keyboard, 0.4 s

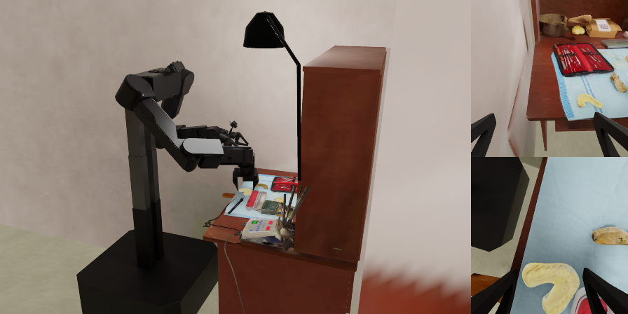R 46 785 1741, 0 97 24, 100 0 0, 69. L 40 680 2014, 88 35 -30, -33 2 -94, 100. Camera 804, 0 34 94, 100 0 0

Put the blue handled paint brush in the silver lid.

R> d7 r41 s10 l1 L> x1
